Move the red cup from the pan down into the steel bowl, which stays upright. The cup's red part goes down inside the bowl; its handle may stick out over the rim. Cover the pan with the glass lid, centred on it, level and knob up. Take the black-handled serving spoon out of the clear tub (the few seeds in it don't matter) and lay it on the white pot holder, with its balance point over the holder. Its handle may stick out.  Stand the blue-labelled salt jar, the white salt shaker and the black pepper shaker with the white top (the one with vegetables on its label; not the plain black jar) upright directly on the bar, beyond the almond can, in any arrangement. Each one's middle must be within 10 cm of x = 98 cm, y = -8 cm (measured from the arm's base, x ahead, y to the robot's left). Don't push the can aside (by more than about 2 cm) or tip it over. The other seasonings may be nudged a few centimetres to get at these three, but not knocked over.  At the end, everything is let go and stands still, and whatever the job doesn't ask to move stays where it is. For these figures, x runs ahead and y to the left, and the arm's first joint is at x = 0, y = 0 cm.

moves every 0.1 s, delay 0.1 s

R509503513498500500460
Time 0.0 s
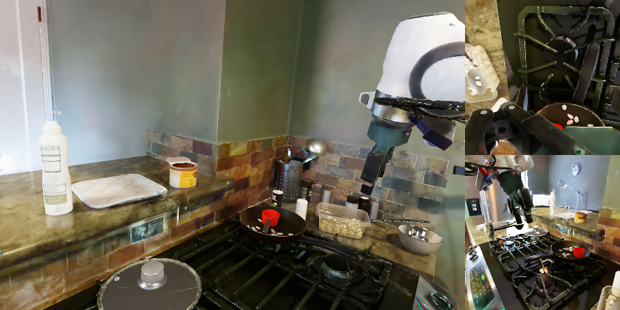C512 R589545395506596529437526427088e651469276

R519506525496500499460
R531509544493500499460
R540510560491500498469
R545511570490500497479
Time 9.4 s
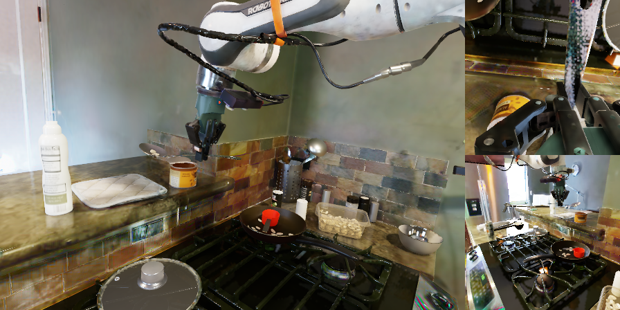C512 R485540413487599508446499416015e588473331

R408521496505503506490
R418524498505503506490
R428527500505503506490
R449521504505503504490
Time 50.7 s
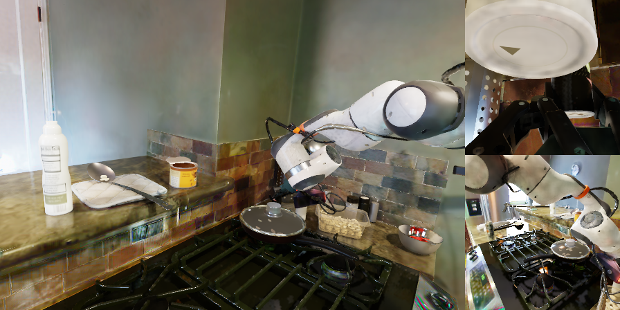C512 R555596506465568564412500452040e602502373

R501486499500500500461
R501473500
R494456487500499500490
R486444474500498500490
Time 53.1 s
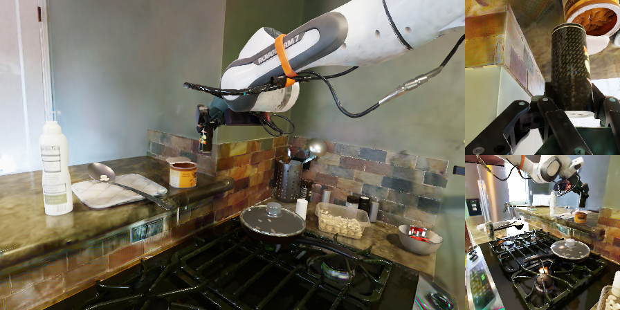C512 R484525451453568556422497437040e589471329

R431499543508492503490
R434501542507492503490
R438502539506492503490
R441503536506492503490
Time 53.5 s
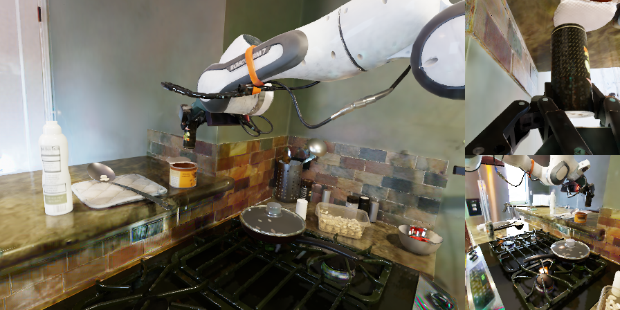C512 R470526461449565557425499434040e579481337

R446504532505493503490
R449505529505493503490
R455505525504493503490
R459504521504493503490
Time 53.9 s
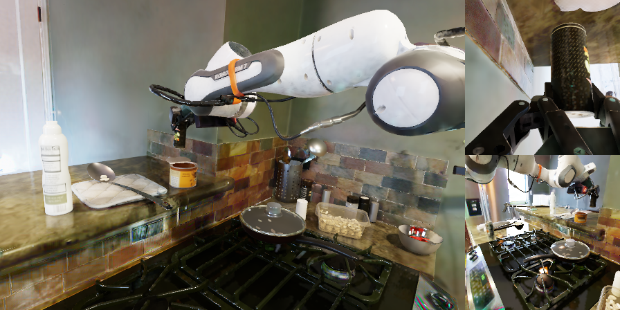C512 R461528469448564556427500432040e573493346

R467502515504494503490
R473500509504495503490
R477499504503495503490
R480498501502495503490
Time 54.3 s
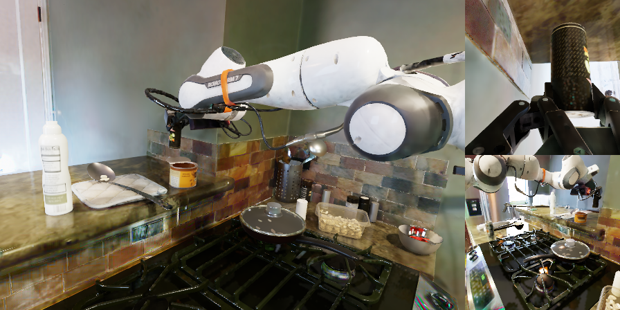C512 R457529473447563557427501431040e570501351

R482498500502495503490
R483499500502496503490
R485498501502496503490
R487493501502497503490
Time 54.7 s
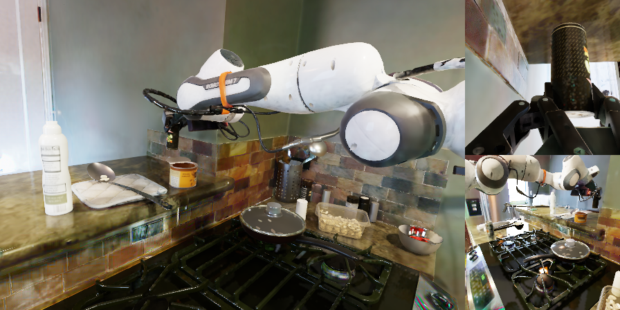C512 R455531473446563556429500430040e569504352

R490487500503498503490
R494483500503499502490
R497485499
R499491499
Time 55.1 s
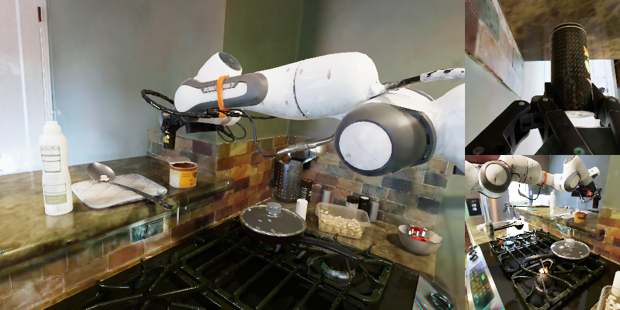C512 R452530474443561555430500428040e568507353

R501498499
R502502499
R502503499
R502503499
R502503499
R502503499
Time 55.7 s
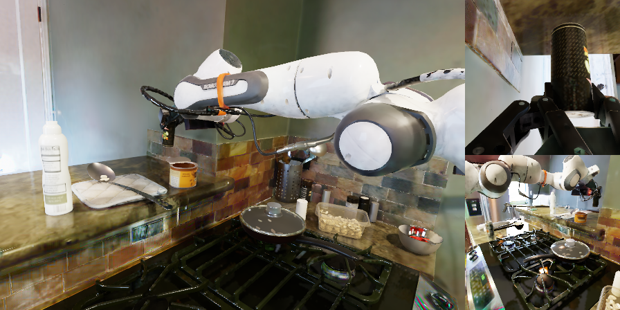C512 R452528473443560556430500428040e568507353

R502501499
hold
hold
R501498499
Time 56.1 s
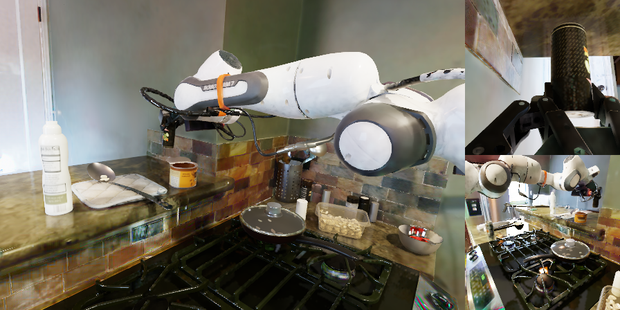C512 R452529473443560556430500428040e568507353

R501498499
R501498499
R502498500
R502499500
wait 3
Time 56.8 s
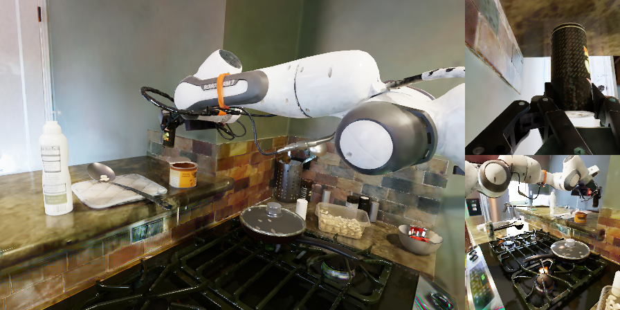C512 R452528473443560556430500428040e568507353

hold
hold
hold
R499513501498500498490
R499527501495500496490
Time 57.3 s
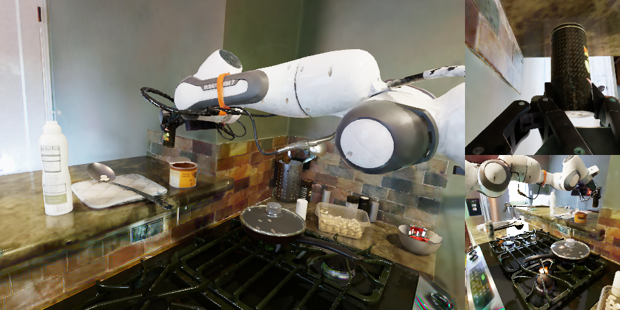C512 R452529473443561556430501428040e568507353

R498545501493500494490
R497557503493500493490
R496556505495500496490
R495550506497500498490
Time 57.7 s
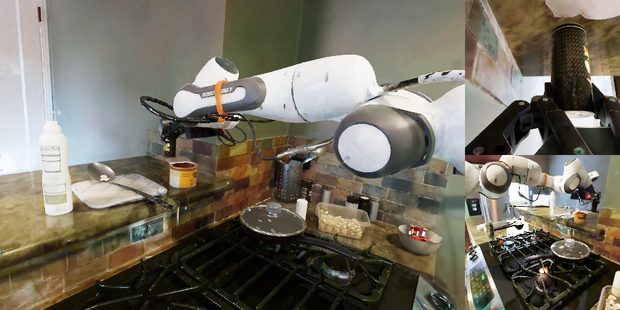C512 R453540472447567552431501428040e567509353

R495536506
R494524506
R494513505
R495506505500500503490
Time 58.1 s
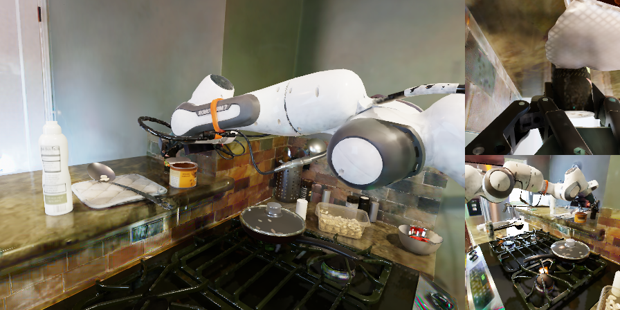C512 R453551472450570551430502428040e566513354

R495502504500500503490
R496502504
R496502504499500503514
R496502504499500503514
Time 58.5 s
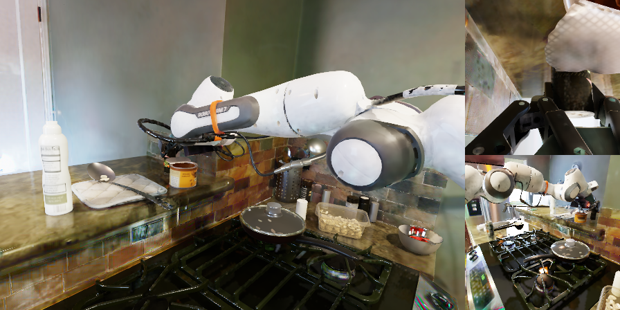C512 R453552473449569551430502428040e566513354

R497502504499500502514
R497501504500500501507
R497501503
R497501501
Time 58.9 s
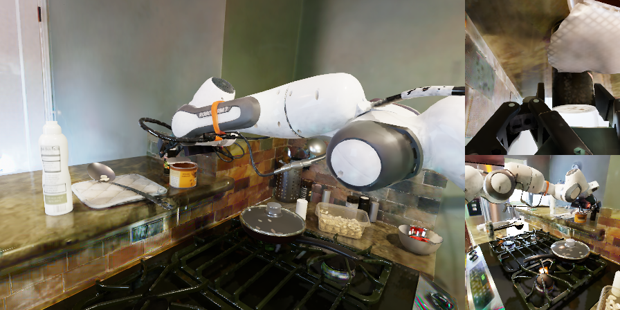C512 R453552473448569551430500428054e566514355

R498501500
hold
hold
hold
